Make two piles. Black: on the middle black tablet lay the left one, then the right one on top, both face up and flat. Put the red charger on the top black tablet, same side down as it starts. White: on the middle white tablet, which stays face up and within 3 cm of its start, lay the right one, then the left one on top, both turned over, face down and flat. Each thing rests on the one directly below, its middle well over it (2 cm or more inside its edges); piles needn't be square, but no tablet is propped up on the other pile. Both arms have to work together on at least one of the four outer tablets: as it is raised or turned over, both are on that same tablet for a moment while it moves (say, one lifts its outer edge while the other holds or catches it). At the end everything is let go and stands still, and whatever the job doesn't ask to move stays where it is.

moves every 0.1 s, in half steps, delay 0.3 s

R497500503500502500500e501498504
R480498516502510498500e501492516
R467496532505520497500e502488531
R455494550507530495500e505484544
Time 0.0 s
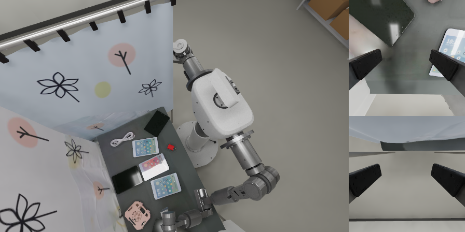C570 R441776387499600500410499456094e433751440 L499801177498600497457502590094e553776196

R445494566510538492500e509480555
R436494587510546490500e514476568
R435494605511552488500e520474576
R436494625513558486500e525470583
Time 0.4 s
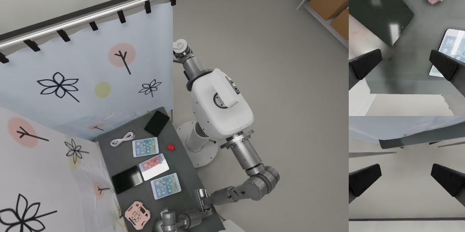C570 R435776393505600502405505470094e434749446 L499801177498600497457502590094e553775196

R443494641515562487500e531468586
R453494662516566485500e538464590
R469492673514568483500e544464589
R488490688512574480500e554462591
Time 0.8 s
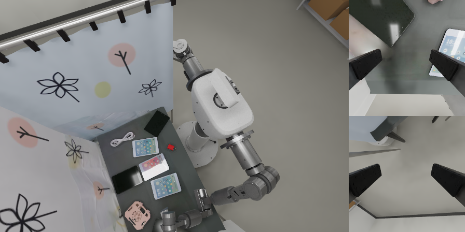C570 R422775416518598507402517509094e439744462 L499801177498600497457502590094e553775196

R510490690512574480500e559462588
R535488692510574480500e566462584
R557486684509572479500e569464578
R577486676507572479500e574464573
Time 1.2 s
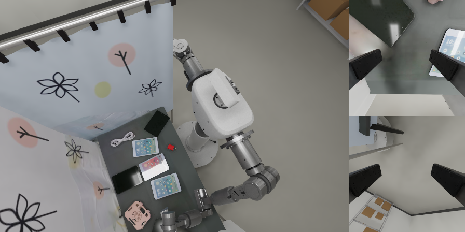C570 R417774453535593503423528558094e448737480 L499801177498600497457502590094e553775196

R592486661505570478500e576466567
R605484641502566480500e573468559
R611484622500562482500e575472551
R609486601499556484500e569476541
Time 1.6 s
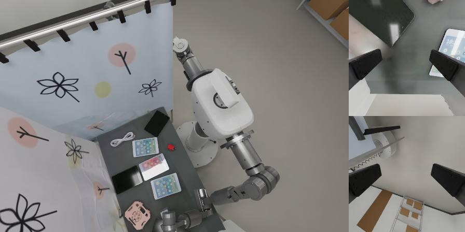C570 R429772490548586485468533589094e462729495 L499801177498600497457502590094e553775196

R604488580499548485500e564478534
R591490561497542487500e553480528
R576490545496534489500e543484519
R559492531498524491500e534490515
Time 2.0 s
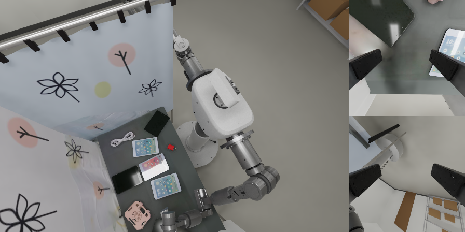C570 R451769514549579463513536593094e476724505 L499801177498600497457502590094e553775196

R535496518501514496500e523494509
R514498509502506500500e513498505
R507500508
R505500505
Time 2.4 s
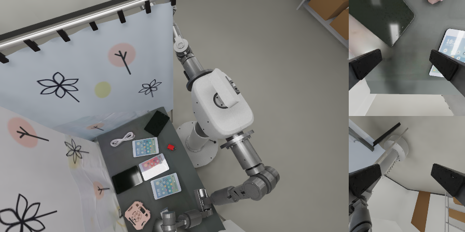C570 R466767522545574450535536586094e484721510 L499801177498600497457502590094e553775196

R505500505
R505500505
R503500505
hold
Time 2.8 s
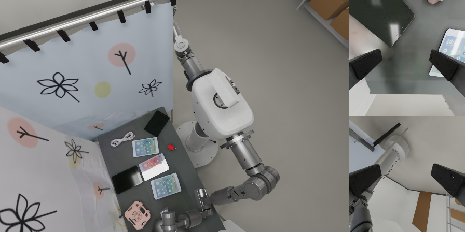C570 R466767522544575450536536586094e485721510 L499801177498600497457502590094e553775196

R511500506500504498500e504498501
R532502521501514496500e519494508
R565502541503528497500e540486515
R603502555503540495500e563480522
R633504557502550492500e577474523
R667504552500558490500e593468522
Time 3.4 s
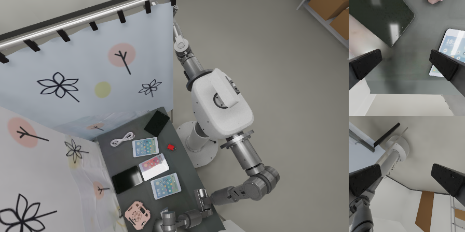C570 R471767525542574447543535583094e489720511 L499801177498600497457502590094e553775196

R693504535499562487500e607466517
R715506509495566487500e616466511
R726506475490568488500e622464502
R726504438488570487500e637464493
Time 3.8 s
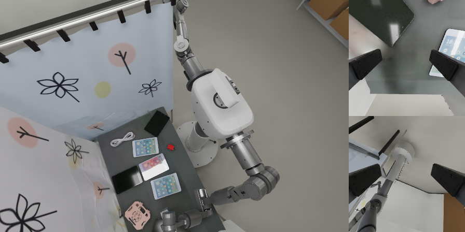C570 R501768536523572435573532560094e506714515 L499801177498600497457502590094e553775196

R713504405484568490500e637464482
R687504374481562494500e637474472
R657506352478558499500e622474467
R621502346477552503500e615482461
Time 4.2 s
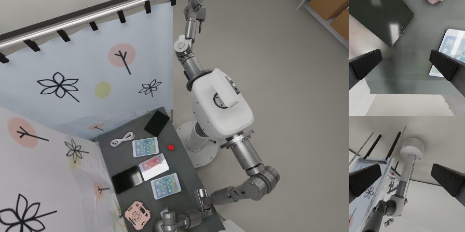C570 R549770529494566425596525514094e532707516 L499801177498600497457502590094e553775196

R588498349478548506500e601480458
R558498361482540506500e582482460
R535496385484530507500e565484465
R518496416489522506500e547490473
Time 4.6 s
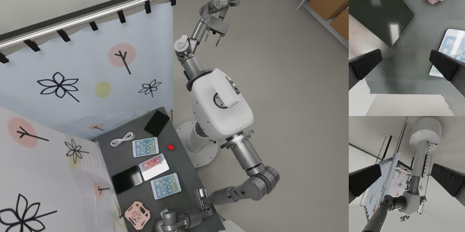C570 R580770499462553425592524470094e557702509 L499801177498600497457502590094e553775196

R507498450493512505500e528496484
R502498482e510498494
R501498496
hold
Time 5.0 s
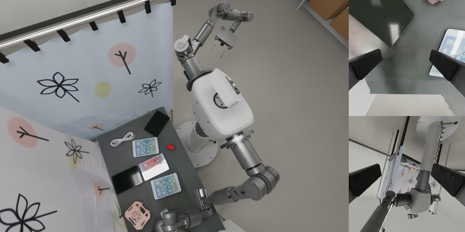C570 R587769476444543429583523449094e570699502 L499801177498600497457502590094e553775196

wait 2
R504502489e505498497
R517508461502502502500e519496488
R529516422503504507500e536496475
R533522384502506511500e553494462
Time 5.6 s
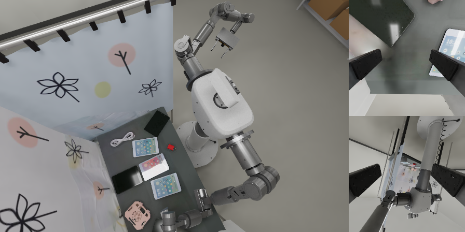C570 R587769475443543429582523448094e572699501 L499801177498600497457502590094e553775196

R529524347501506515500e566492449
R515522317504504521500e573490438
R491518295506504528500e577490427
R463514283509504533500e580492415
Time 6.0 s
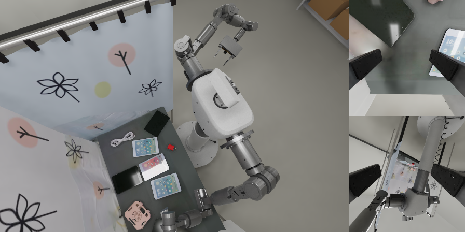C570 R593773456439540431580530447094e580697495 L499801177498600497457502590094e553775196

R430506282514502540500e578494404
R399502294521502545500e575496398
R374498315528502549500e569498390
R355494346534500550500e558500392
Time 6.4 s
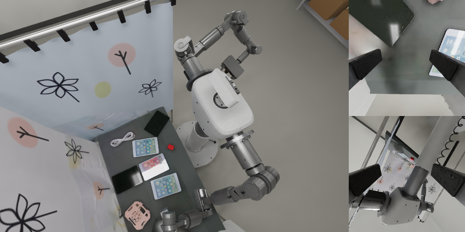C570 R589777412431530435570550449094e596695480 L499801177498600497457502590094e553775196

R348492379541502548500e549500394
R345490413545504547500e541504396
R351494441546504541500e533506403
R370496468544506532500e524506415
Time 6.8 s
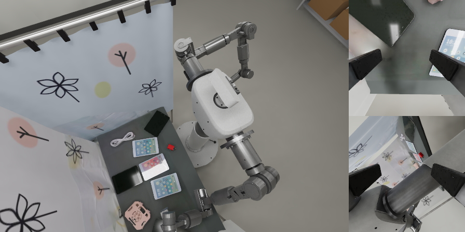C570 R562776374422517440545582465094e609694458 L499801177498600497457502590094e553775196

R390496487540506525500e517504430
R420496499529504518500e511504449
R454498502516504510500e506504471
R484500501505502503500e503502488
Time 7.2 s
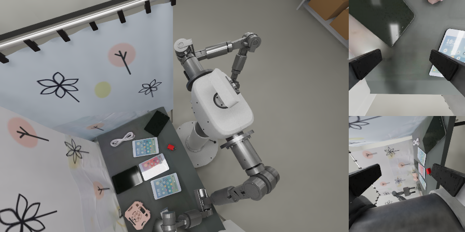C570 R532775363416513447519598495094e616695439 L499801177498600497457502590094e553775196

hold
hold
hold
hold
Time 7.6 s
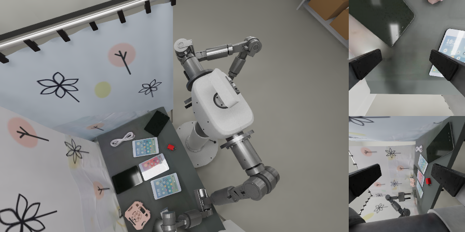C570 R523774363414513450512599506094e617696433 L499801177498600497457502590094e552775196

L489498502503500503500e493496503
L461490510511500506500e473486511
L424478520520502512500e447470519
L390464536531504519500e426454529
L367448557540506525500e414438539
L347430584545510530500e406426547
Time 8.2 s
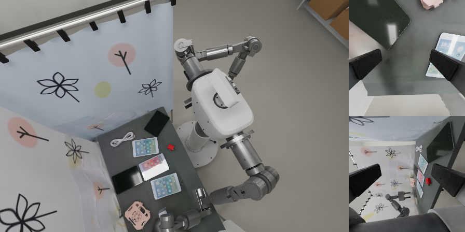C570 R523774363414513450512599506094e617696433 L494800179495600503457495590094e548773198

L340414605548514535500e406414556
L346400626550520535500e412406559
L359390642550522533500e423404561
L381384646544522532500e436410560
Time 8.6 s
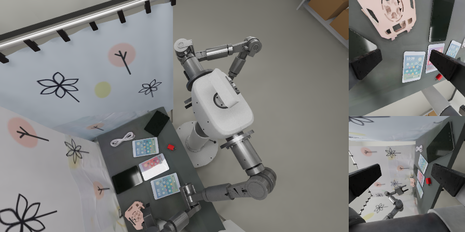C570 R523774363414513450512599506094e617696433 L465788192478592533467461586094e531759207

L407392636537518526500e451422555
L435412611530516521500e468440544
L465446566518510512500e483464523
L488480526505504503500e494488509
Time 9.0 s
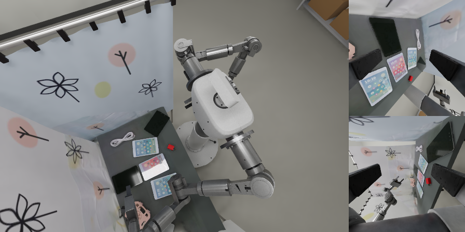C570 R523774363414513450512599506094e617696433 L437766222466567566493428569094e516741219

L497496503
hold
hold
hold
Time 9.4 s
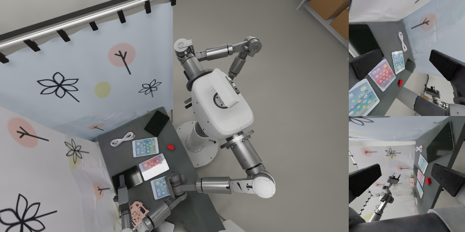C570 R523774363414513450512599506094e617696433 L430757234466556575503421561094e512734224

hold
L496502501502498502500e502502502
L482510506505498503500e501502504
L465522511509496506500e500498502
L451532518514494509500e499498504
L441540526516492510500e499498504
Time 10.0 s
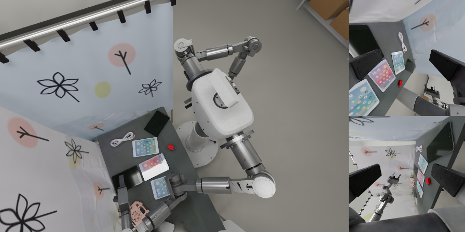C570 R523774363414513450512599506094e617696433 L429757234465555576503420560094e512734224

L435550535518488510500e499498506
L429556546520486512500e498496508
L432560561518488512500e499494506
L435560576518486512500e499494506
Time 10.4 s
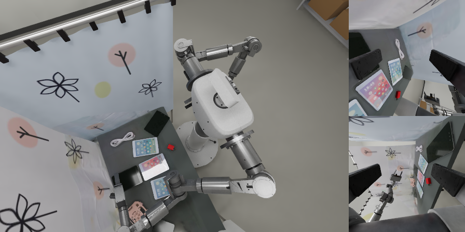C570 R523774363414513450512599506094e617696433 L418765239457544579506414551094e512734225

L440556589516486512500e498494510
L450546602514488511500e498492508
L458534610510488510500e498492510
L469522618509490508500e497490512
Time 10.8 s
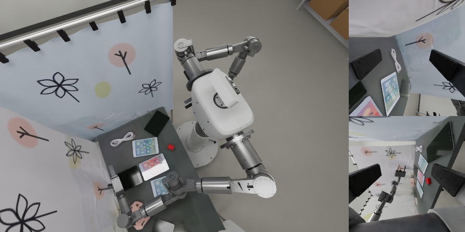C570 R523774363414513450512599506094e617696433 L403778253446529579510409540094e512733226

L474508613507492508500e499494506
L483494609507494508500e499500506
L489490598503496507500e499498504
L496486585503498505500e499496506
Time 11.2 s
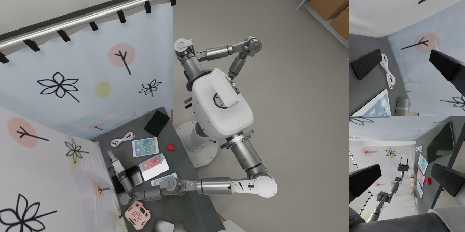C570 R523774363414513450512599506094e617696433 L395785278438518576514407534094e511730229

L497486561501498504500e498496502
L499490535e498494498
L500496510e498496498
hold
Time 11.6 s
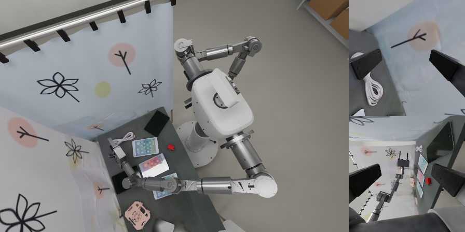C570 R523774363414513450512599506094e617696433 L393783298435513575518407532094e511730230

hold
hold
hold
L498502500500498502500e501502494
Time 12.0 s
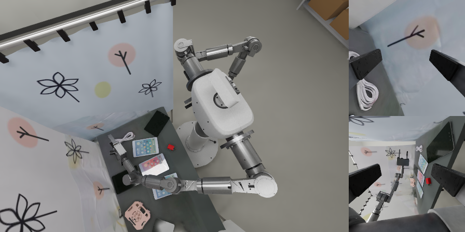C570 R523774363414513450512599506094e617696433 L393782301435513575518407532094e511730230

L495508493495496503500e502502490
L492520482489492504500e502502482
L487528477484490507500e503504476
L484532468480488508500e505506475
L486536462474486509500e506502464
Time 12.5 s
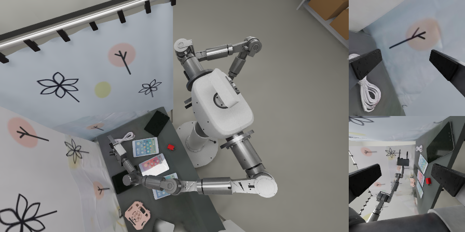C570 R523774363414513450512599506094e617696433 L392783299432514572519408535094e511730228

L489542455470484508500e509504459
L493544447465484509500e510506455
L497544440461484508500e512506453
L503542437458484505500e514506452
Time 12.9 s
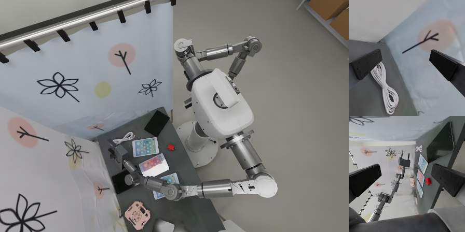C570 R523774363414513450512599506094e617696433 L389791292425522562520418553094e512731222

L510536433456486505500e515506450
L516530428454488504500e516504452
L520526427454490502500e518504453
L528522428457492499500e520506455
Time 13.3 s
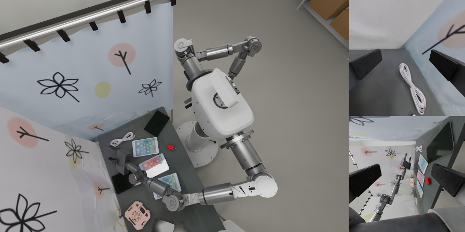C570 R523774363414513450512599506094e617696433 L389801279417534545516439577094e515732212

L534516429457494499500e520502455
L536508430457494499500e519502459
L534502436460496497500e518502463
L533500440466496497500e517502467
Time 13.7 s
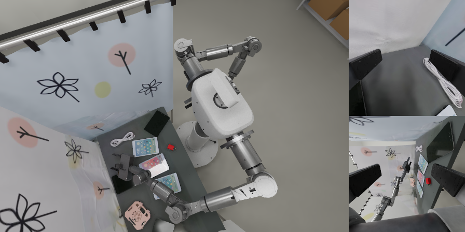C570 R523774363414513450512599506094e617696433 L395806264415546525512470595094e518732202

L532496447472498496500e515500470
L525494458476498497500e513500476
L519492469482498498500e510502484
L510492484490500500500e506500491
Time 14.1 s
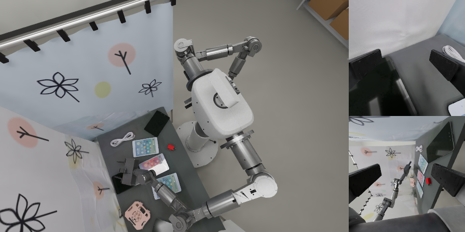C570 R523774363414513450512599506094e617696433 L403808251416553509509497600094e522732195

L501494494e503500497
L498496498
L498496500
L498494500
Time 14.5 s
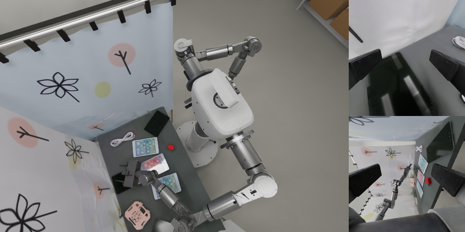C570 R523774363414513450512599506094e617696433 L407808246417555503508508599094e524732192

L498494500
L496494499
L498496500
hold
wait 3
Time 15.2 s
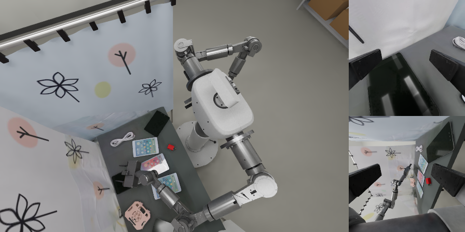C570 R523774363414513450512599506094e617696433 L407807245417555502508508599094e525734191

L506490489504496509500
L515482479510492519500
L528474465516486530500
L537466453522482541500e603622467
L543458442524480548500e623642488
L553458434527476553500
L553458434526474553500
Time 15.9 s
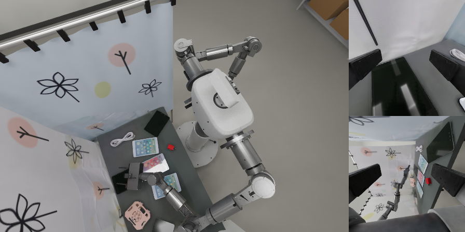C570 R523774363414513450512599506094e617696433 L410801240408538500500499600094e535745187

L559464435526474551500
L561474433522474540500
L560474429516472532500
L563488428514470519500
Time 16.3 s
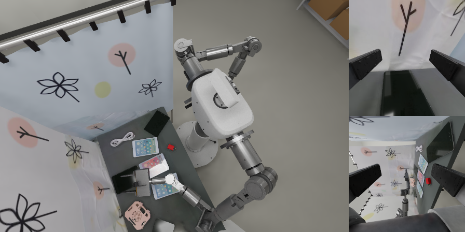C570 R523774363414513450512599506094e617696433 L421791226401501487487474596094e560773190

L563492426512468511500
L567504418510466500500
L569514415508464490500
L572524413507464479500
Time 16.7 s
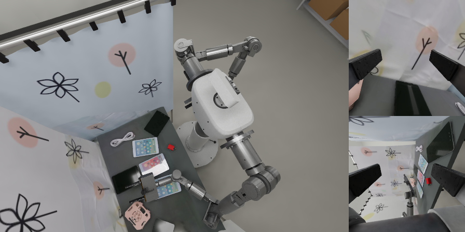C570 R523774363414513450512599506094e617696433 L434786211408483464474458587094e571783198

L574532412506464471500e518498483
L577536408505462468500e510494482
L577536408505462466500
L577534410505464466500
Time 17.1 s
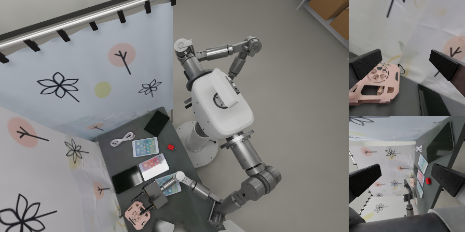C570 R523774363414513450512599506094e617696433 L449789192420495440447459574094e577786198

L577532410503464466500
L575532410505462468500
L572532413505464468500
L563526428504470472500
